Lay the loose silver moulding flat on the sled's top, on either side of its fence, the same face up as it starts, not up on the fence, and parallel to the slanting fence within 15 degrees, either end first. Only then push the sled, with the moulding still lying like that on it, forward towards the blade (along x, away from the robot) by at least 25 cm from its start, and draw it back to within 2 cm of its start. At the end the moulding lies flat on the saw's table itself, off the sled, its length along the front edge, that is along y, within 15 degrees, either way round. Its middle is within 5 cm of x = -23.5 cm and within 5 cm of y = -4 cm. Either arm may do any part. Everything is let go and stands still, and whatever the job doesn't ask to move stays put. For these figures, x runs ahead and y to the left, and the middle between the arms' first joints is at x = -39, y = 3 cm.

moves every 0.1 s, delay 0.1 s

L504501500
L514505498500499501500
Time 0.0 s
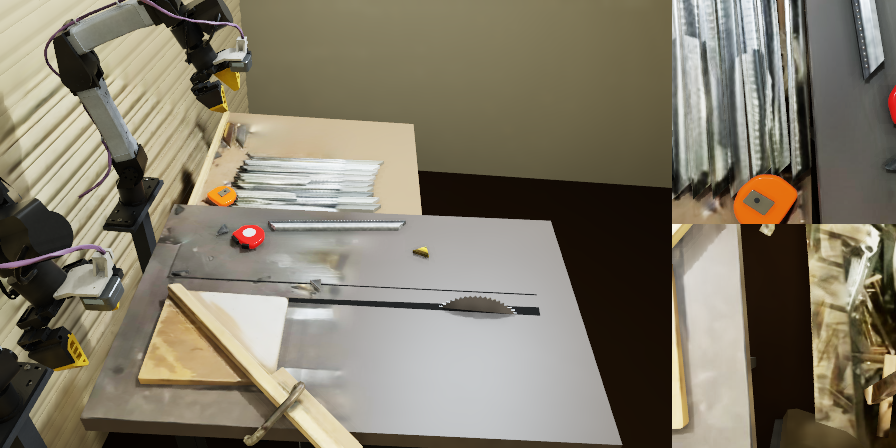C540 R414667389548588494487500401093 L437668564545589494485501401093

L530511495499498502500
L548519492499497503500
L563524487499496503500
L573529482499494501500
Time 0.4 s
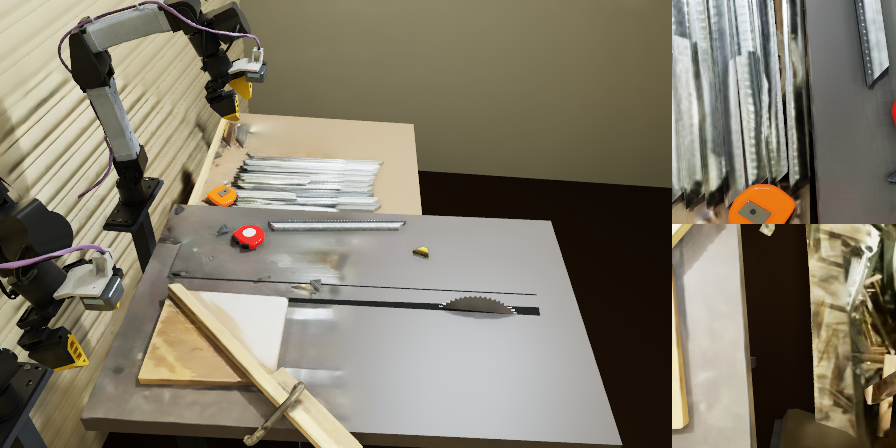C540 R414667389548588494487500401093 L446675562539592494486499401093

L578537477499493500500
L579546471499492500500
L577554466500491500500
L571559463500491500500
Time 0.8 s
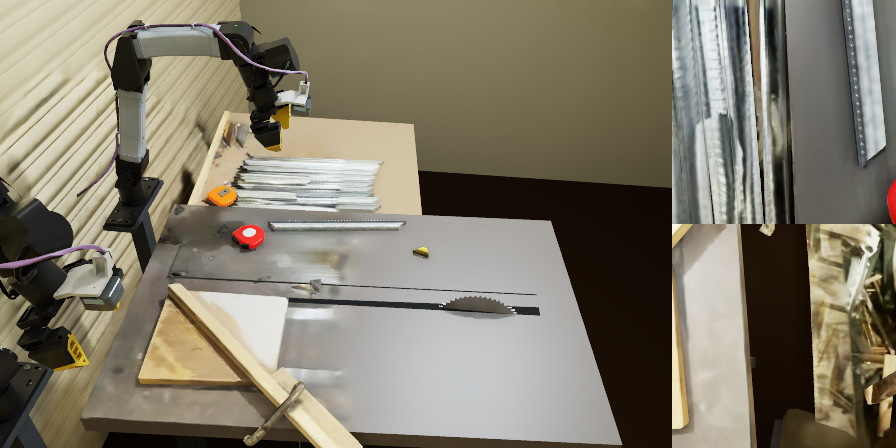C540 R414667389548588494487500401093 L469692554532595494488498401093

L562561463500490499500
L552558465501491498500
L543551470501491498500
L534540475501492497500
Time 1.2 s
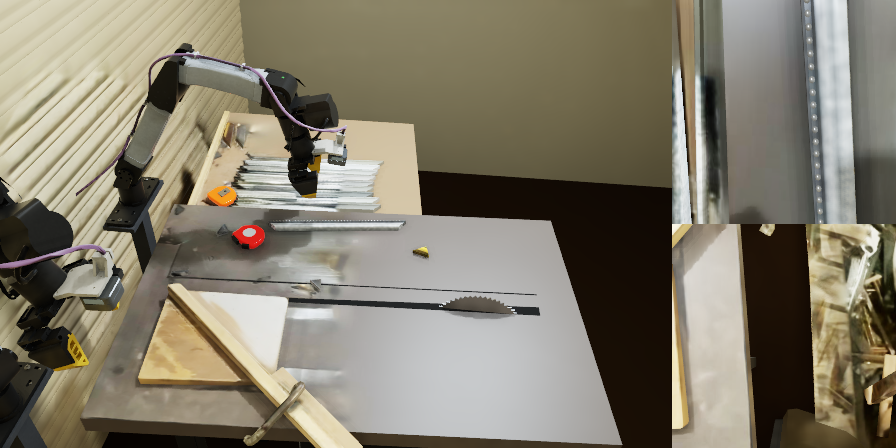C540 R414667389548588494487500401093 L485716541527596497494499400093

L524524484500493496500
L515509493500495496500
L511499498500496497500
L508497499500497498500
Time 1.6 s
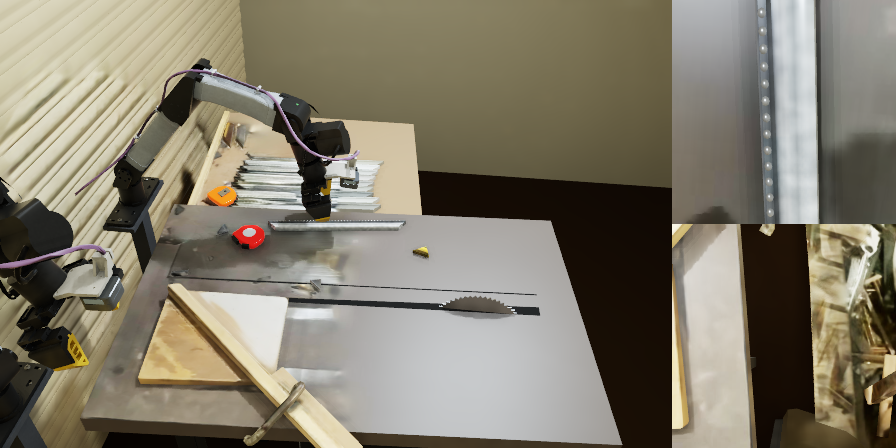C540 R414667389548588494487500401093 L491725536528596498497499400093

L506498499
L503501500
L503502500
L502502500
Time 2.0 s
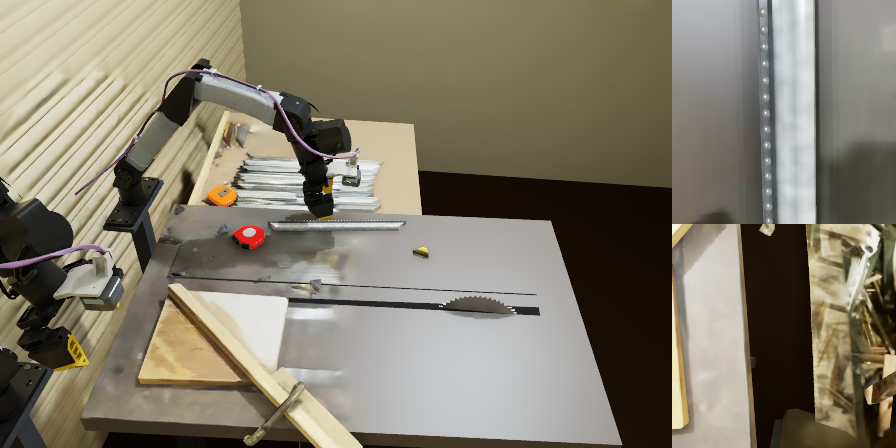C540 R414667389548588494487500401093 L492724536530595498499499400093

hold
hold
hold
hold
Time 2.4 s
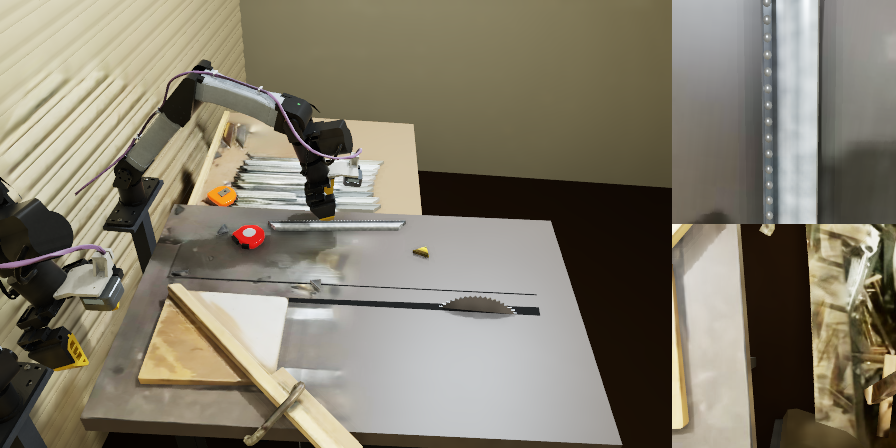C540 R414667389548588494487500401093 L493724536530595499500499400093

hold
L498500499
L501504499500501501484
L504507499500501501484
L506510500500501501475
L506511500500501501482
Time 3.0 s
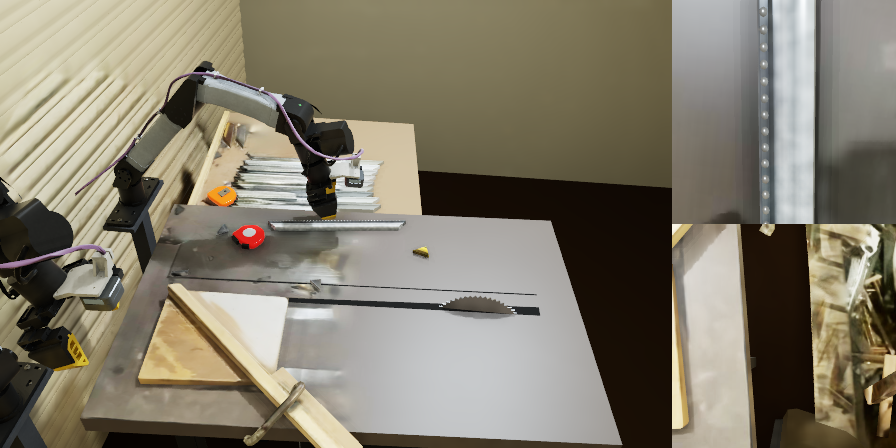C540 R414667389548588494487500401093 L494725536530595499500499400074

L507513500500501500475
L509515500500501500483
L508518501500501499489
L508518500
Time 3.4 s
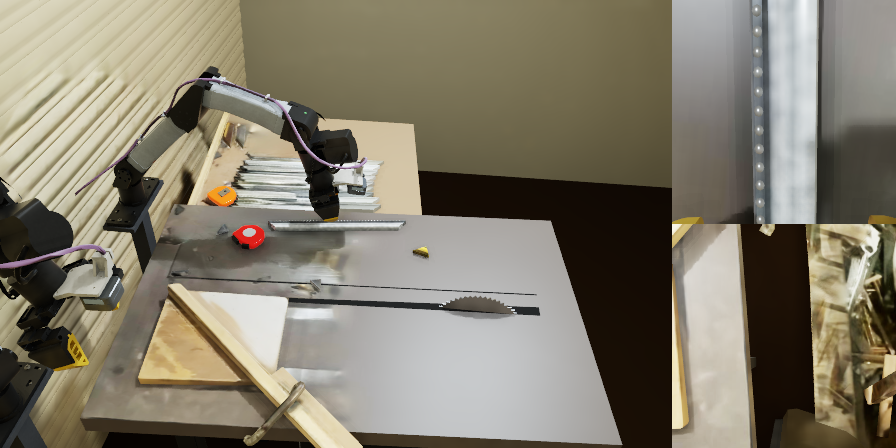C540 R414667389548588494487500401093 L495730535528596499500499400044

L506515501
L503515502
L500518502
L499519503
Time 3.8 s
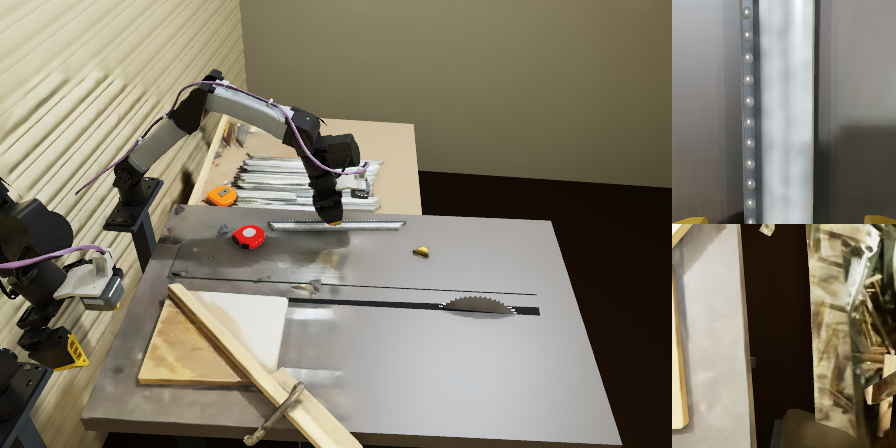C540 R414667389548588494487500401093 L498732535531595499500499400043

L498519503
L498519503
L498519503
L498517503
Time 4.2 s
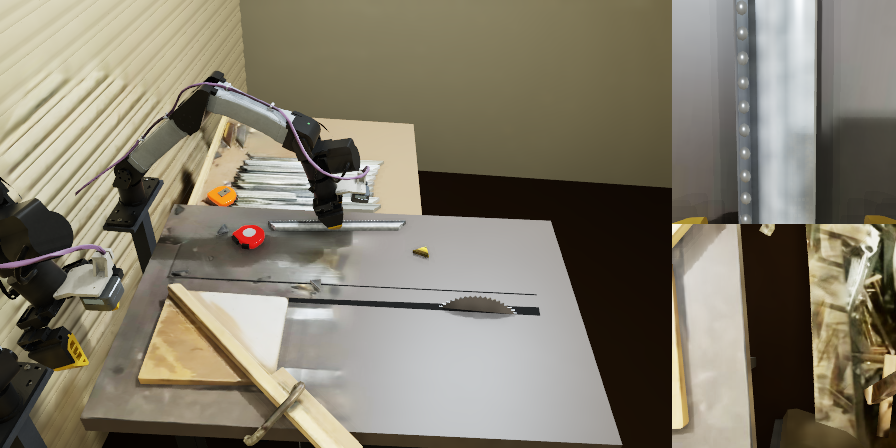C540 R414667389548588494487500401093 L498735535531595499500499400043

L498514503
L498511503
L498510503
L497509503
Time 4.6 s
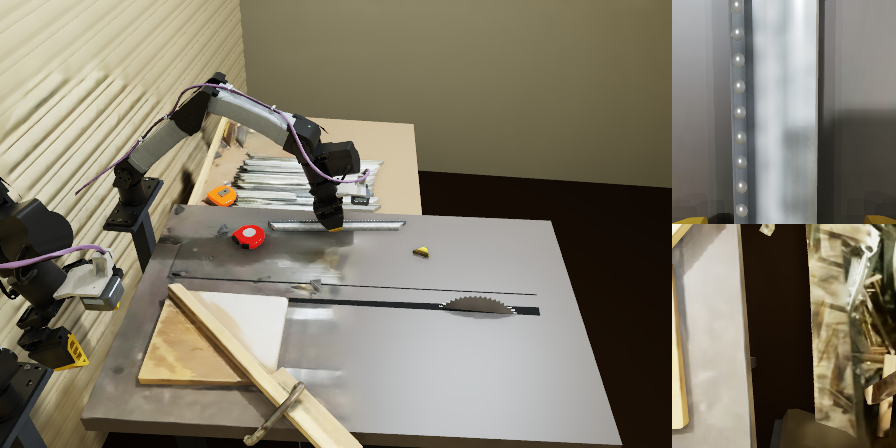C540 R414667389548588494487500401093 L498737535531595499500499400043

L497509503
L497508503
L499504501
hold
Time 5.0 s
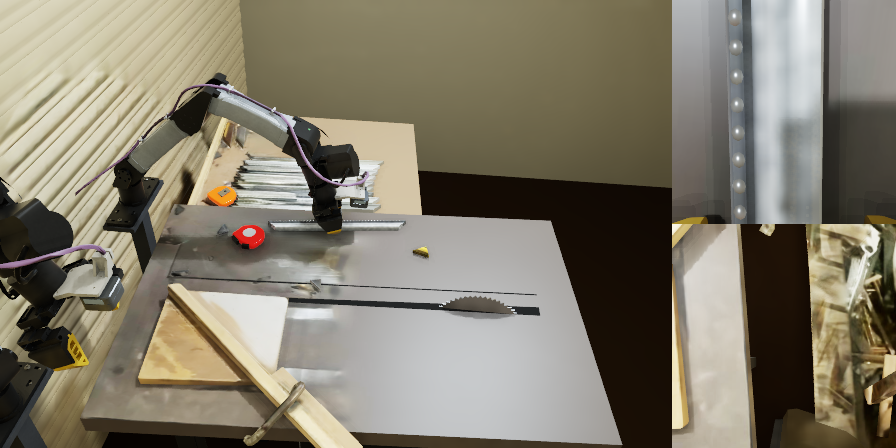C540 R414667389548588494487500401093 L497739535530595499500499400043

hold
hold
hold
hold
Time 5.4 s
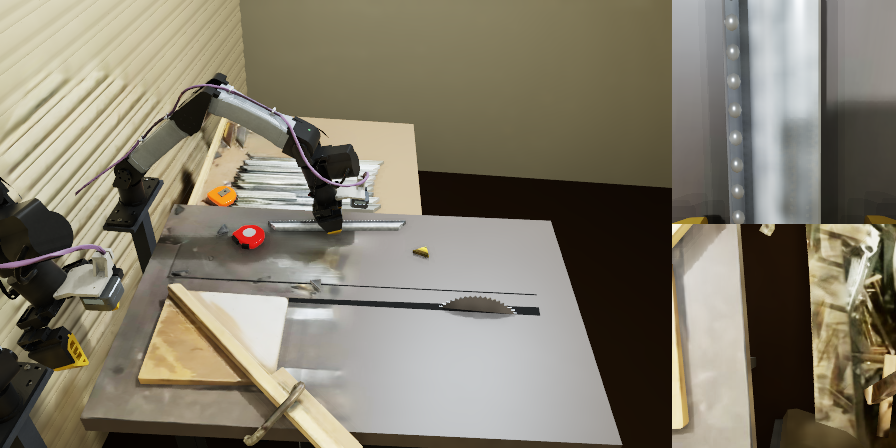C540 R414667389548588494487500401093 L497739535530595499499499400043

L499501500500500501460
L499501500500500501460
L499501500500500501481
L499501500500500501480
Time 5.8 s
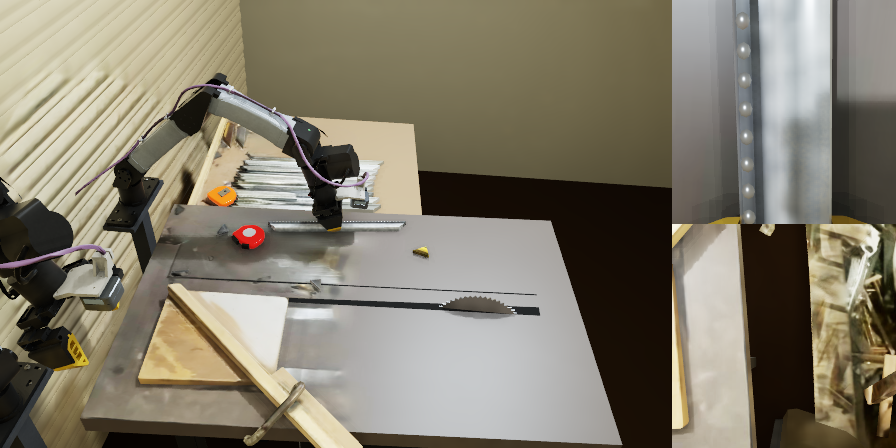C540 R414667389548588494487500401093 L497739535530595499499499400022

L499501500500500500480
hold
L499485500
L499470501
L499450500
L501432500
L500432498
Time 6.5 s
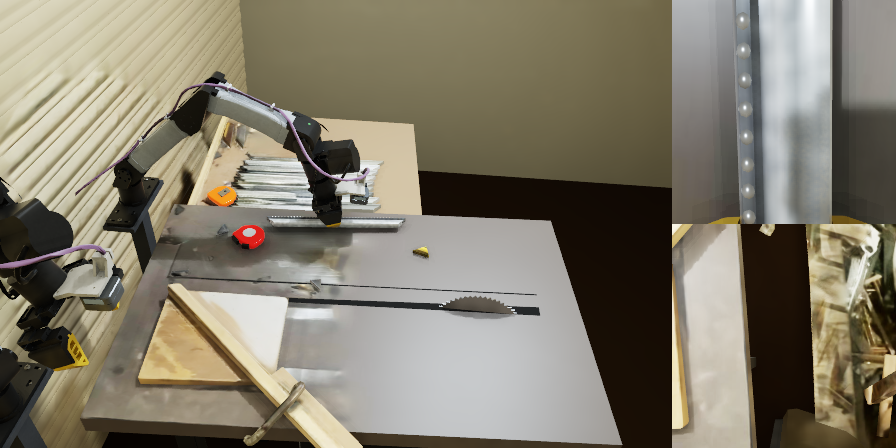C540 R414667389548588494487500401093 L498733535530596499499499400011

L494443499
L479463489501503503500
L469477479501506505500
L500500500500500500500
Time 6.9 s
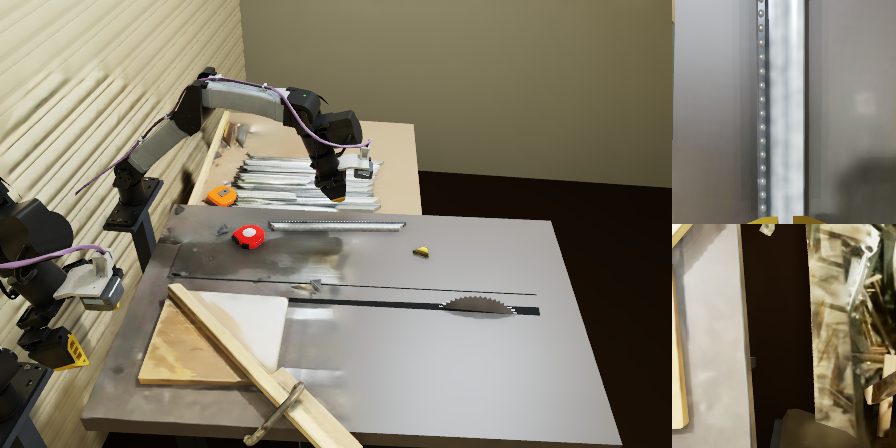C540 R414667389548588494487500401093 L499719534532595498498499400000

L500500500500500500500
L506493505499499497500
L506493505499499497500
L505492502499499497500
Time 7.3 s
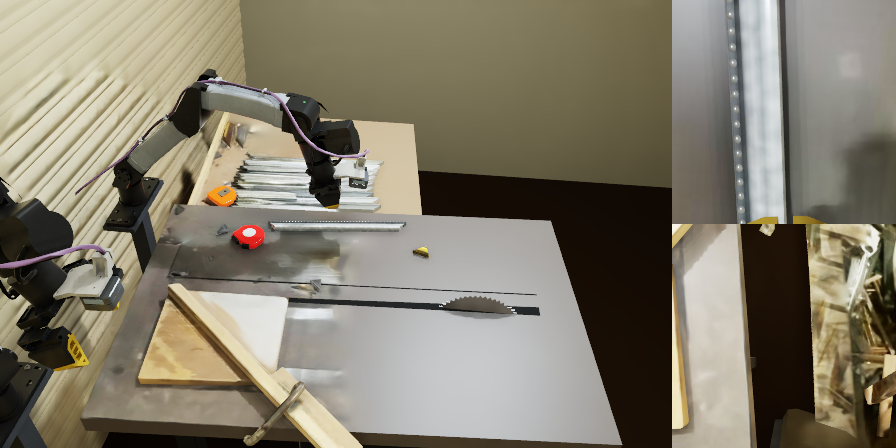C540 R414667389548588494487500401093 L496721532528596499496500400000

L505492501499499497500
L505492501499499497500
L506499504499499497540
L508506507499499496540
L508518510499498496526
L507523512499498497500
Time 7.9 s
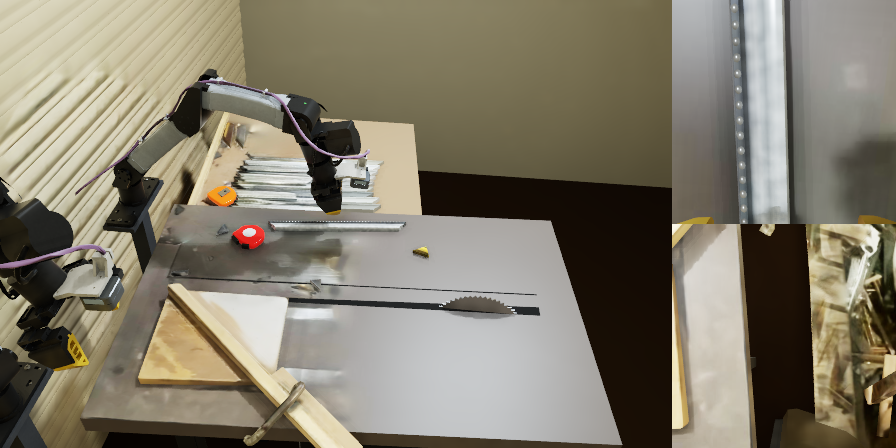C540 R414667389548588494487500401093 L497724533529596499497500400040

L508516509499499495500
L511508504498500494500
L509506501498500494500
L508504499499500495500
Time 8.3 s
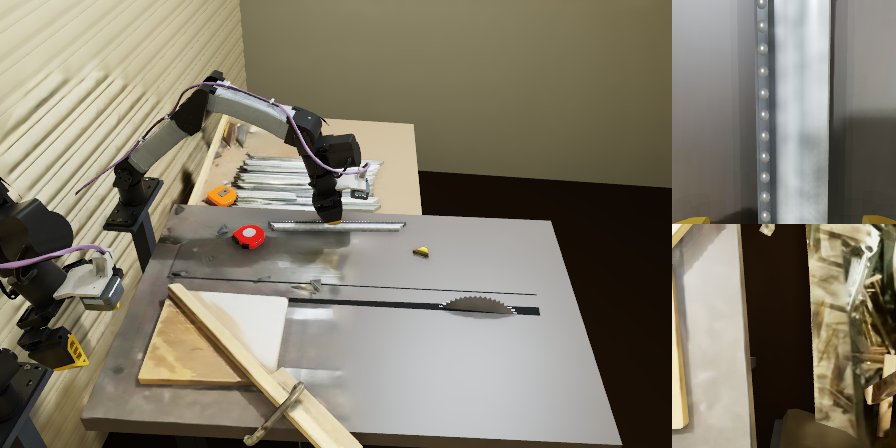C540 R414667389548588494487500401093 L497733536529596499498500400041

L505503500499500496500
L504501500499500497500
L503503500
L502504501
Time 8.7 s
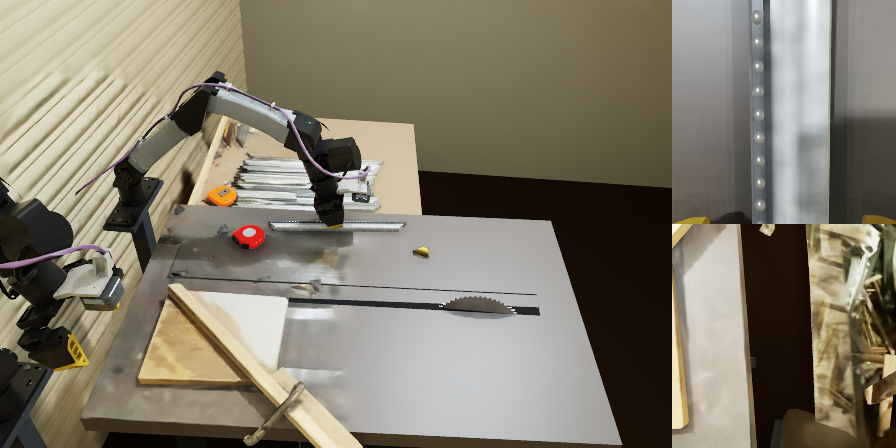C540 R414667389548588494487500401093 L499735535531595499498499400041

L502507501
L501508501
L501506501
L501504501
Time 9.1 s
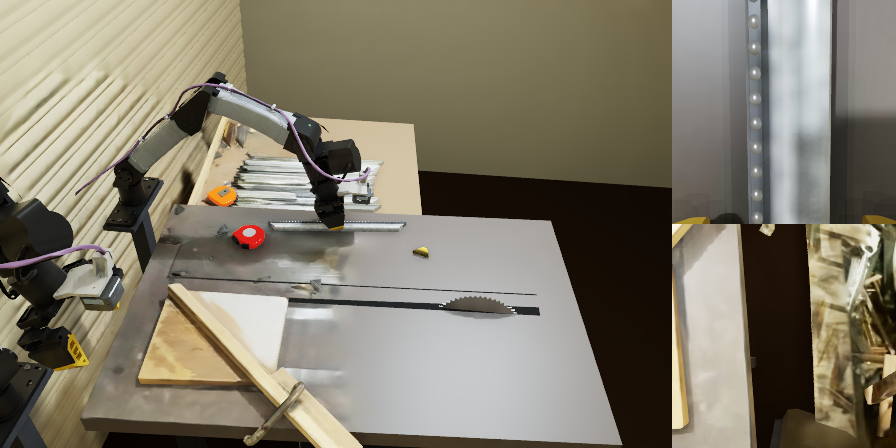C540 R414667389548588494487500401093 L499736535532595499498499400041

L500504501
L500503501
L500503501
L499503501
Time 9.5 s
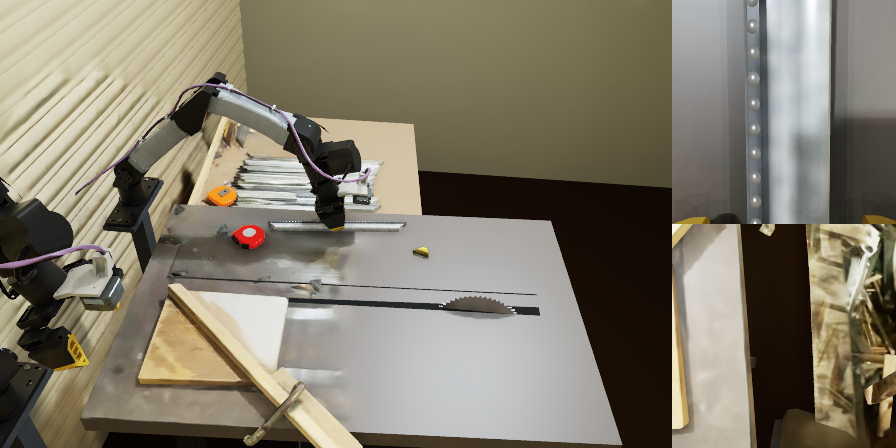C540 R414667389548588494487500401093 L499737535532595499498499400041

L499503501
L499502501
hold
hold
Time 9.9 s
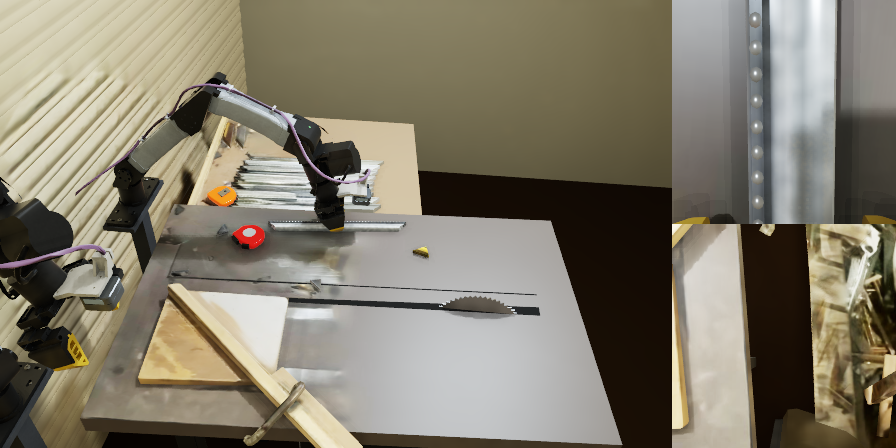C540 R414667389548588494487500401093 L499737536532595499499499400041

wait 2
L500503500
L499506500500501502500
L500508500
L500508499501501502500
L501503499
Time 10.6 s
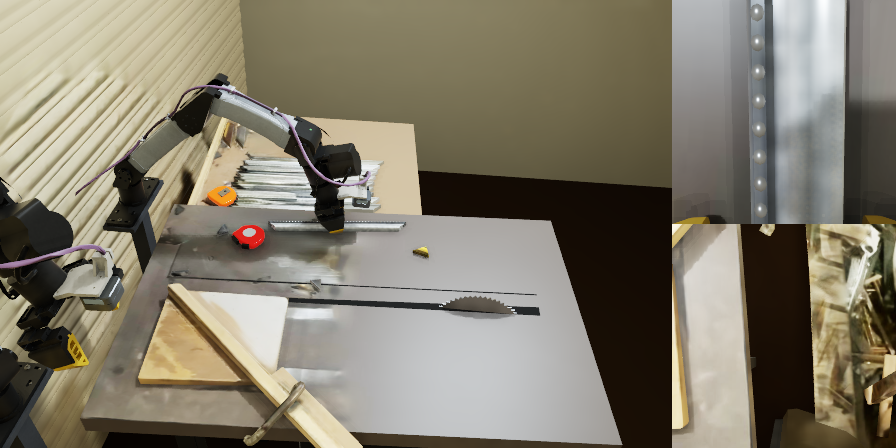C540 R414667389548588494487500401093 L499739536531595499498499400041

L501501499
L501501499500501501460
L501501499500501501460
L500501499501500501480
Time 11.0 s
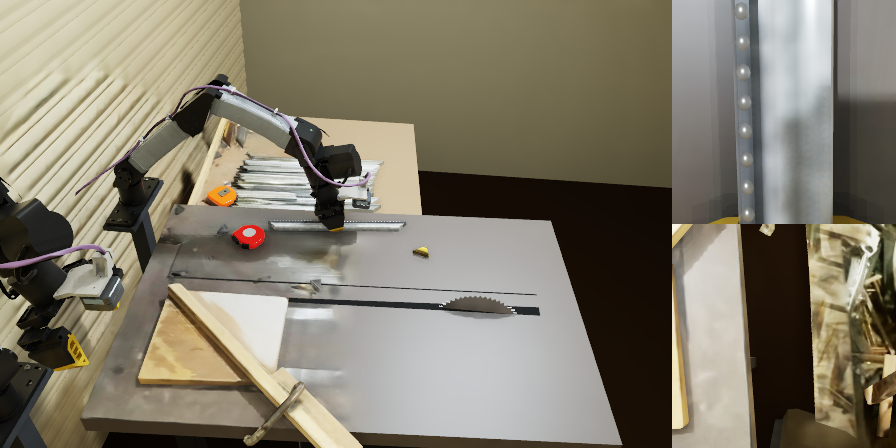C540 R414667389548588494487500401093 L499740535531595498497499400022

L501501500501500501479
L500501500501500501480
hold
L498501500
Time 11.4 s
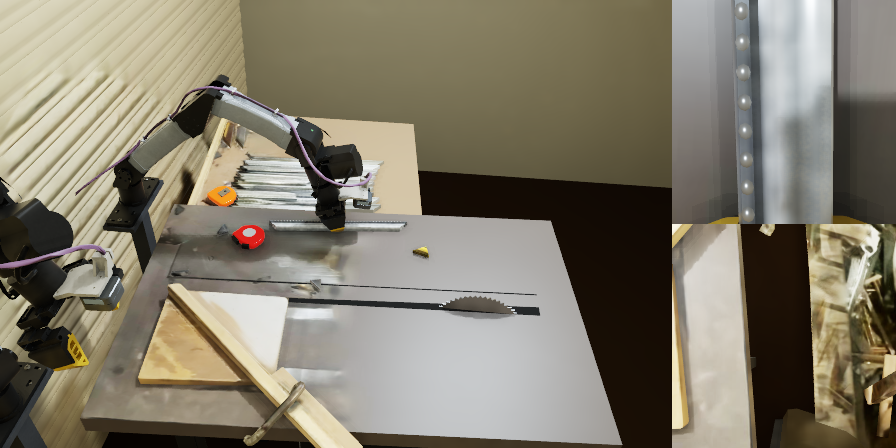C540 R414667389548588494487500401093 L499740535531595498497499400022

L498501500
hold
hold
L499485500
L499469500
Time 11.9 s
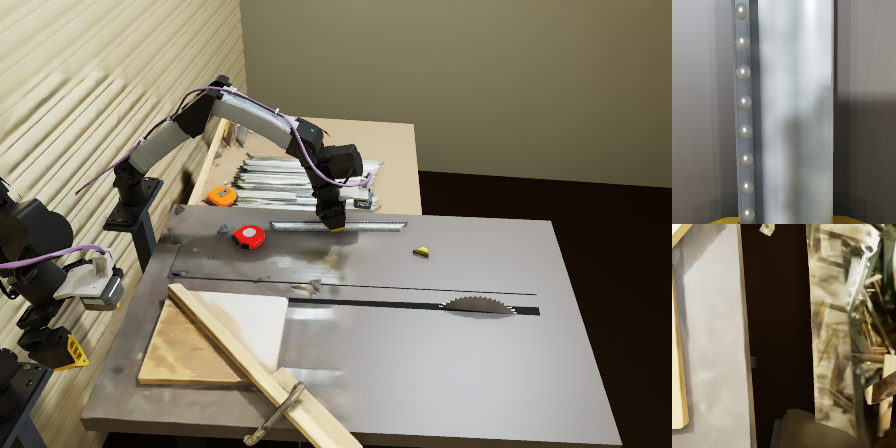C540 R414667389548588494487500401093 L500740535531595498497499400022

L499450500
L499434500
L497437499
L492448499
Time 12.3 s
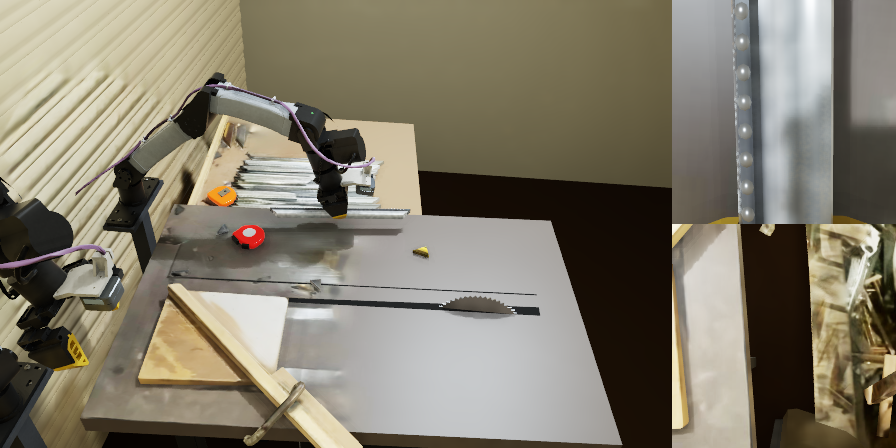C540 R414667389548588494487500401093 L501726535532595498497498400022

L479469488501503503490
L470482477501506504490
L468487472501507502490
L467480465500509499490
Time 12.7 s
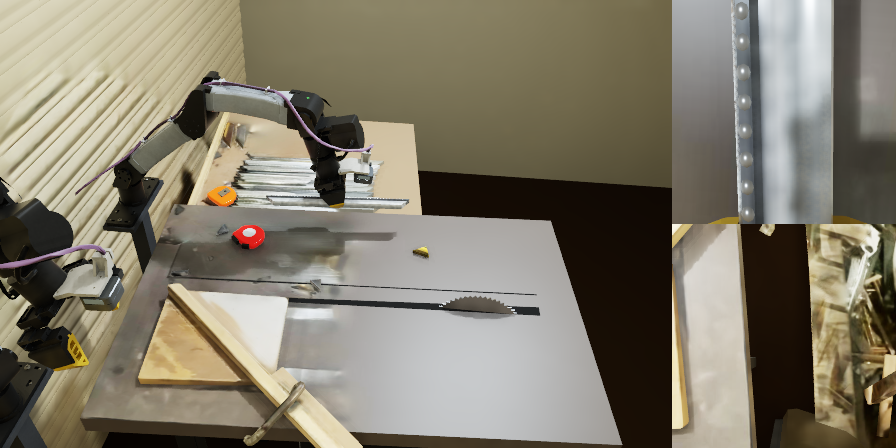C540 R414667389548588494487500401093 L497722533527596498495499400022

L472467463498509493490
L477462463497508490490
L488463472496506489490
L490468471496506489490
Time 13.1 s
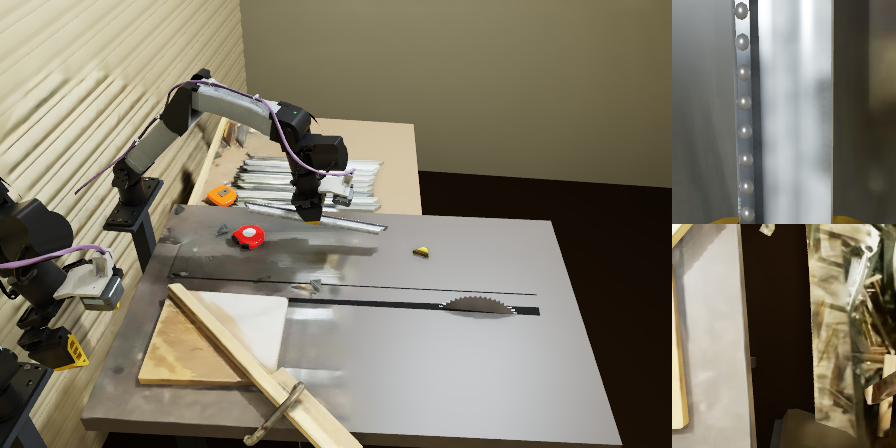C540 R414667389548588494487500401093 L485723521520598497484501401022

L486473470496506490490
L480475465496507491490
L486471469496505490490
L487469467495505489490
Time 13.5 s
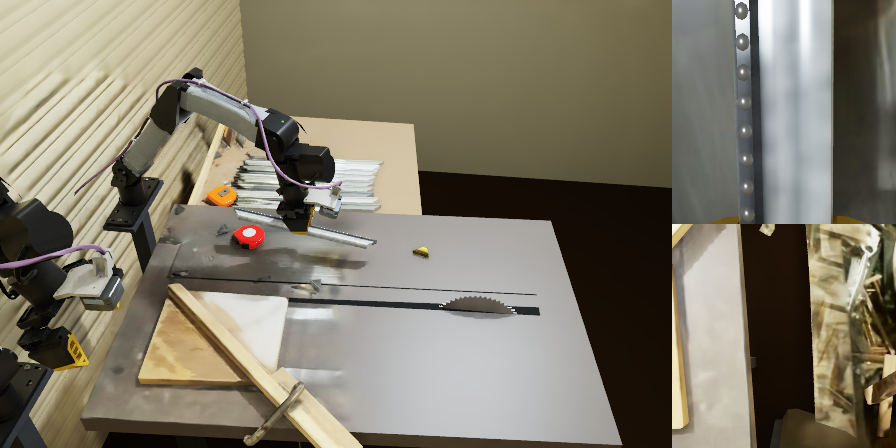C540 R414667389548588494487500401093 L478724513519598496476501403022

L485471468495505489490
L480473466495505490490
L486472471495504491490
L486472469494504491490
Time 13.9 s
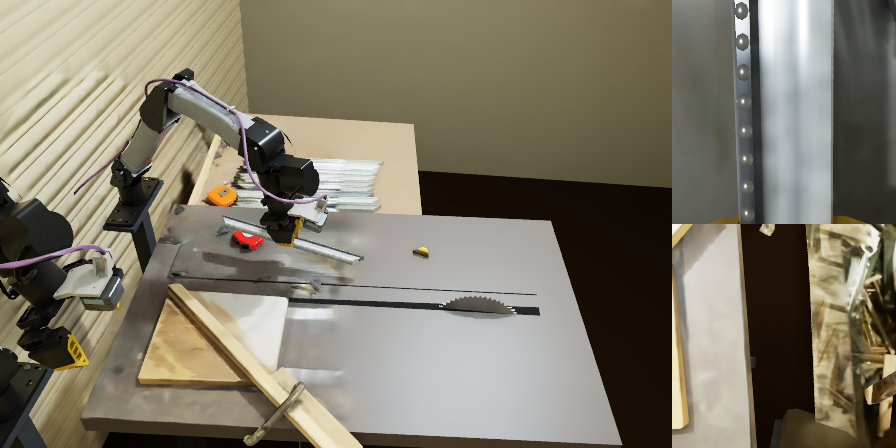C540 R414667389548588494487500401093 L471725503520598494467501406022

L485473469494504491490
L480474465494505491490
L484473471494504491490
L483473469494504491490
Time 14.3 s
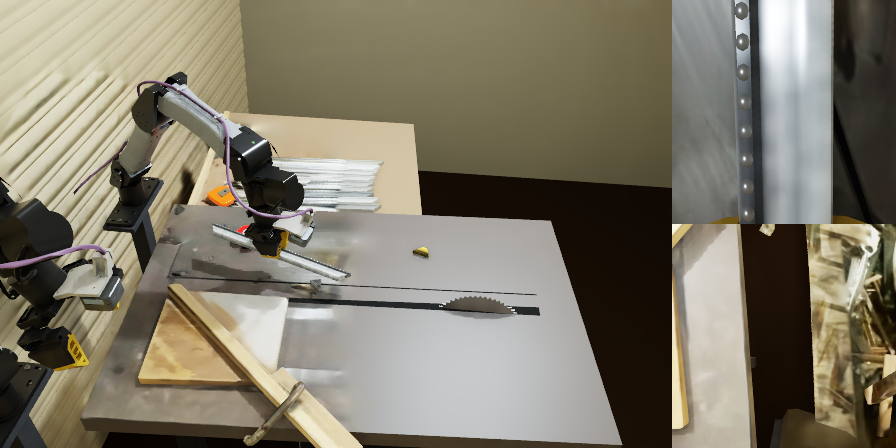C540 R414667389548588494487500401093 L465726494520598493459501409022

L483473468493504492490
L480474464493504492490
L484474471493503492490
L482475470494504493490
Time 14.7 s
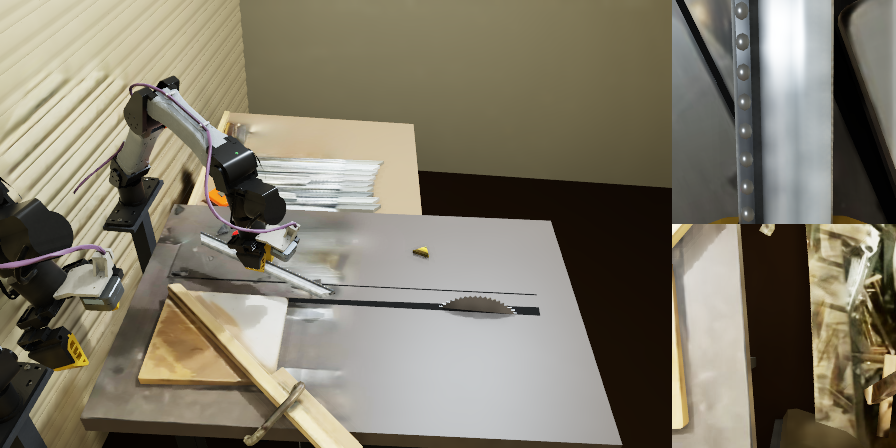C540 R414667389548588494487500401093 L458726484520598490452501412022

L482476469494504493490
L479477465494505493490
L484477470493503493490
L484478467493504494490
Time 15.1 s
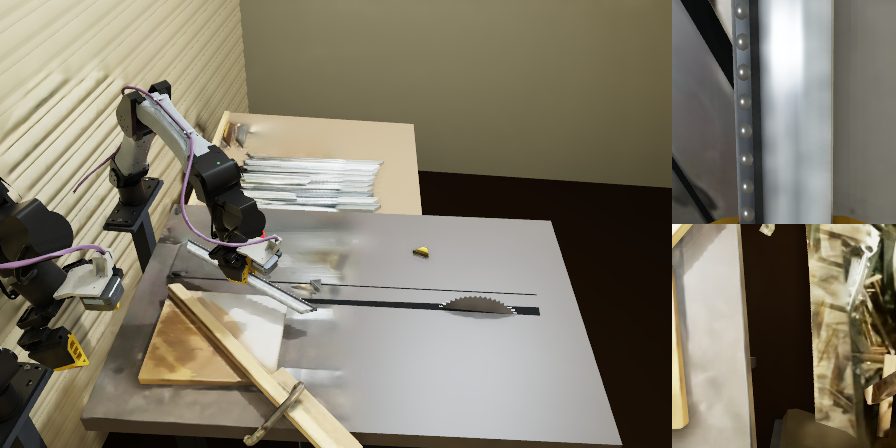C540 R414667389548588494487500401093 L450726476519597489445501416022

L485479466493503494490
L482480460493505494490
L486483466494503495490
L483489466495504497490
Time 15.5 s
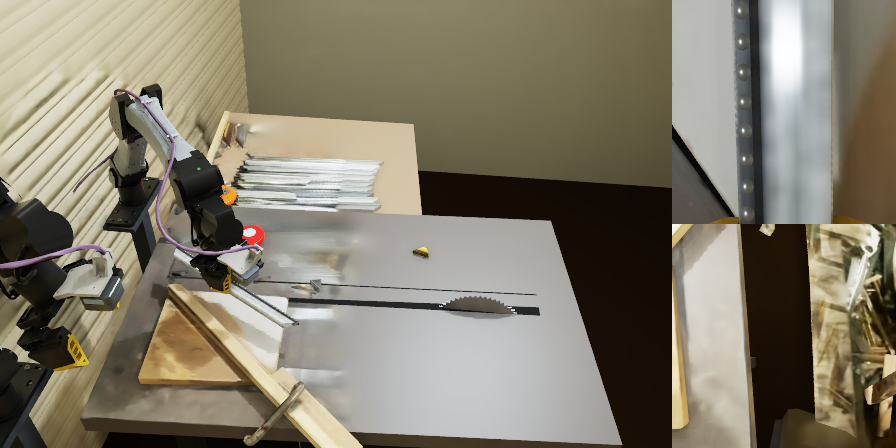C540 R414667389548588494487500401093 L443724466521597485439501421022

L482492467496504497490
L478491464496505497490
L482490471496503498490
L480489471497504498490
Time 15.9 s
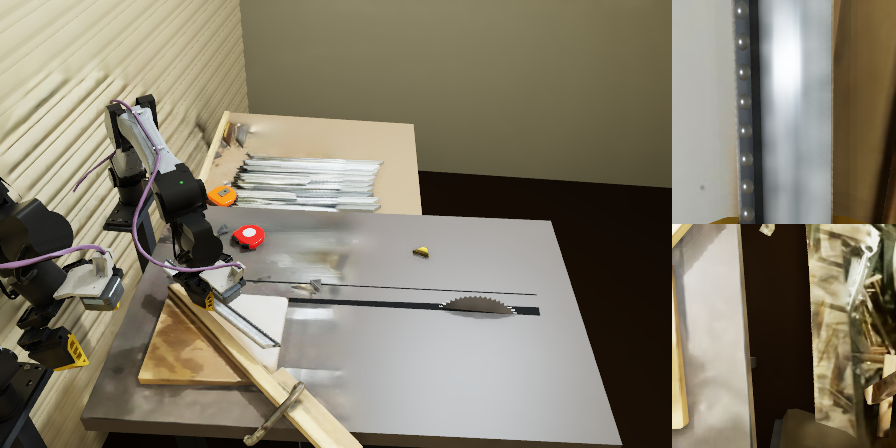C540 R414667389548588494487500401093 L437725456521596482433500426022

L482489473497503498490
L482490473497503498490
L483490477497503499490
L486490482498502499490
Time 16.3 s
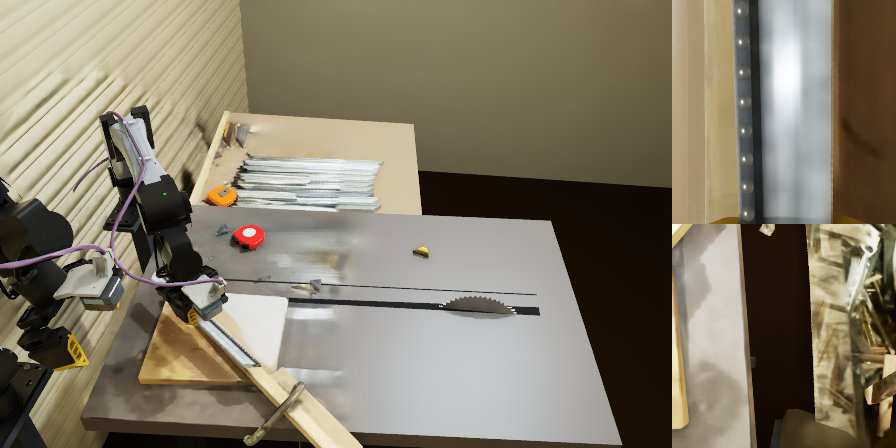C540 R414667389548588494487500401093 L431726447520596480428500431022

L489489485
L491489488497500499490
L492489489
L492489489497500499490
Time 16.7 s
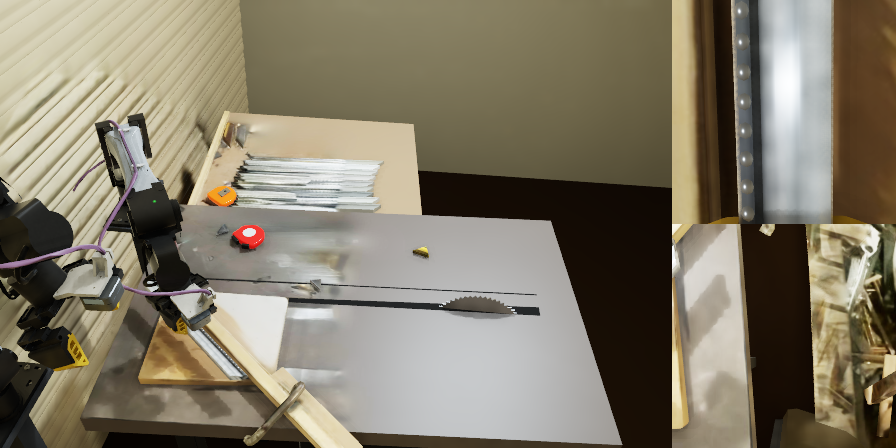C540 R414667389548588494487500401093 L427726443519596479426500433022

L493488488497500499490
L493488489497500499490
L493489490497500499490
L493489491497500499490
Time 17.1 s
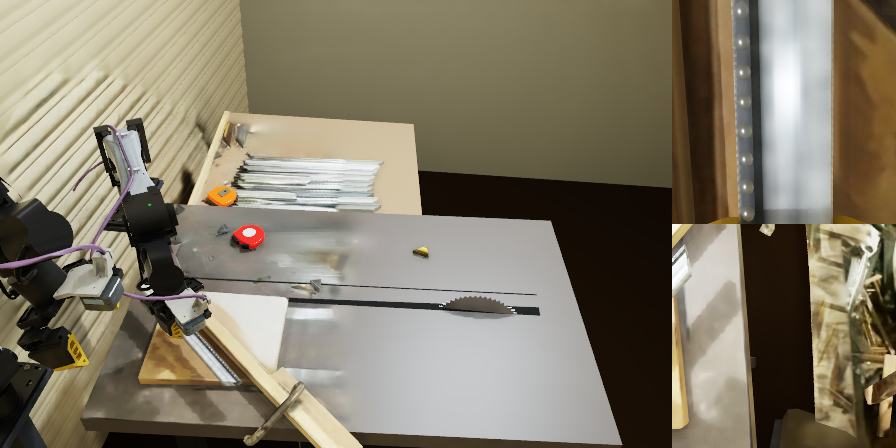C540 R414667389548588494487500401093 L426726441518596479424500434022

L495488493497499499490
L497488494497499499490
L498488496497499499490
L499488496497499499490
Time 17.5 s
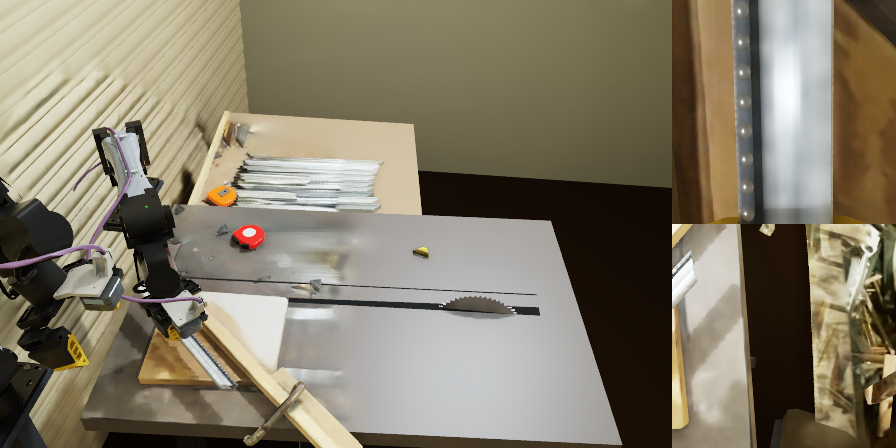C540 R414667389548588494487500401093 L424726440518596479424500435022

L499488496497499498490
L499488496497499498490
L499488496497499499490
L499488496497499499490
L500489497497499499490
L500493499
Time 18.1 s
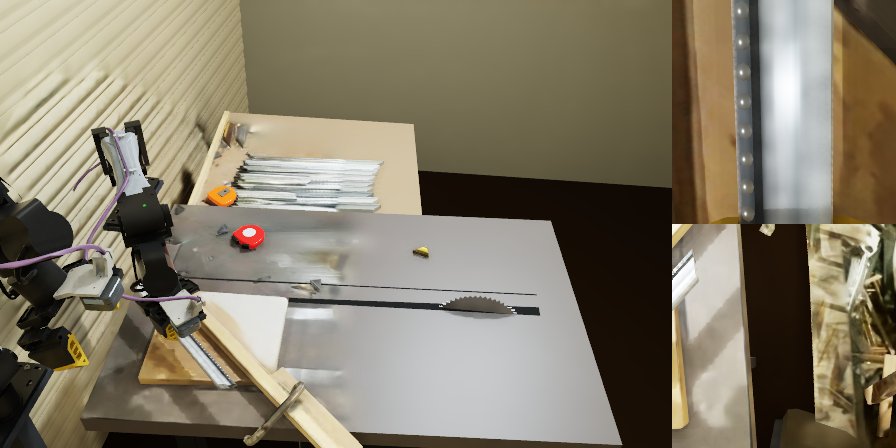C540 R414667389548588494487500401093 L424725439518596478424500435022

L500494500
L500494501
L500494501
L500494501
L500494501
L500495501
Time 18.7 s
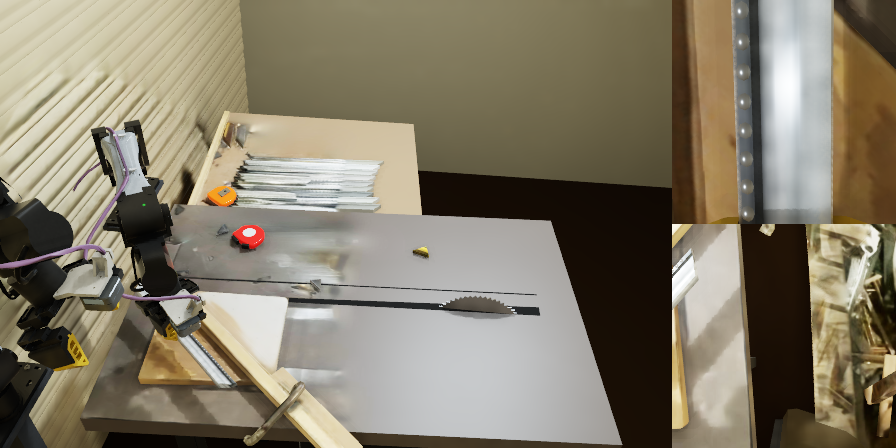C540 R414667389548588494487500401093 L424725439519596478425499434022

L500497501
hold
L500503501
L500504501
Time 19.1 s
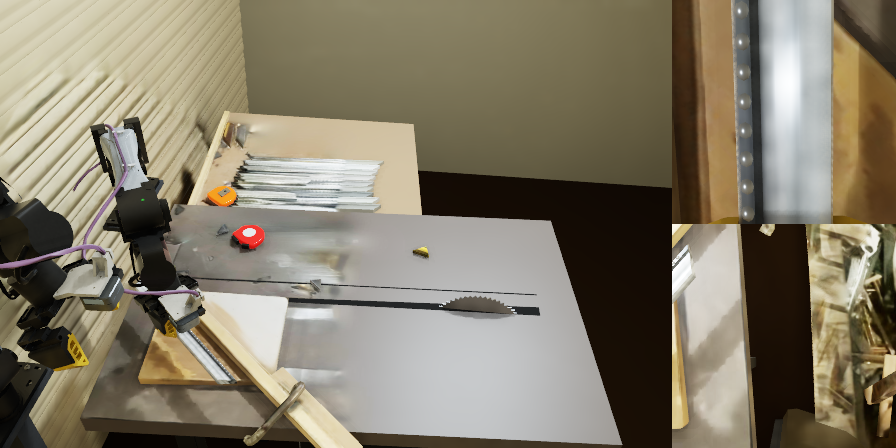C540 R414667389548588494487500401093 L424723439519595477425499434022

L500503500
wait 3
L501508498
L502516498
L502522497
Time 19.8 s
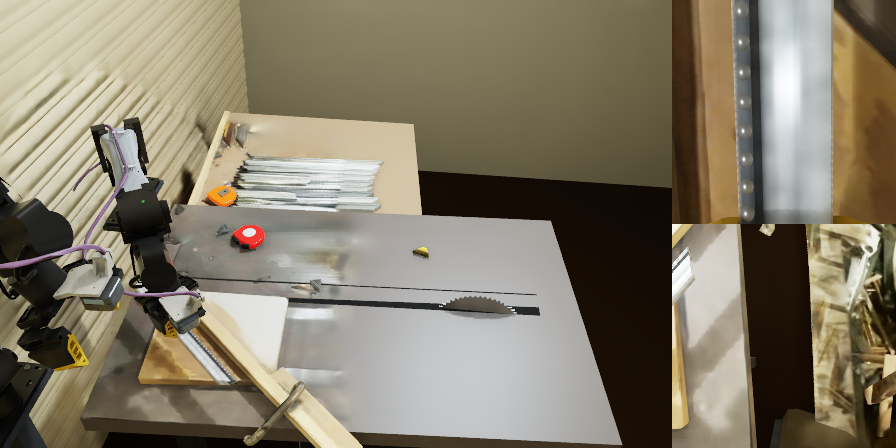C540 R414667389548588494487500401093 L424724439519596478425499434022

L504522495
L505518492
L505514491497500498490
L505515493
